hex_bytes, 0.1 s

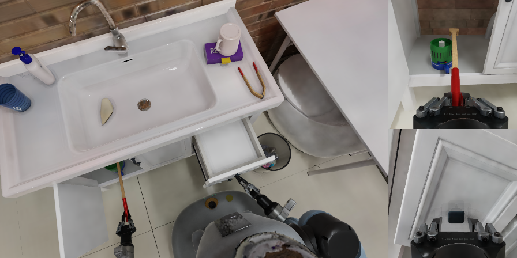R 196 990 86, -68 15 71, 34 93 12, 50. L -349 1204 -71, -22 54 82, 97 0 26, 18. Camera 1339, 0 95 30, 100 0 0

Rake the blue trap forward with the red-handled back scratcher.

80080080080080080083F82381C8757EC7F8814FFF
